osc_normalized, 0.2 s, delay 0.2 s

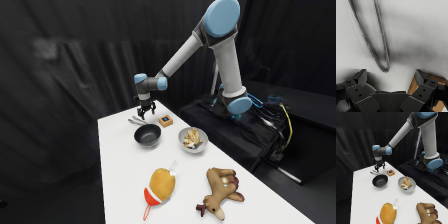R 534 -249 89, 0 1 -100, -97 -26 0, 85. Camera 698 354 524, -40 -72 -56, -85 52 -6

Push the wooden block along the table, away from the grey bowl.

[-0.235, 0.220, -0.002, 0.003, 0.005, -0.136, -1.00]
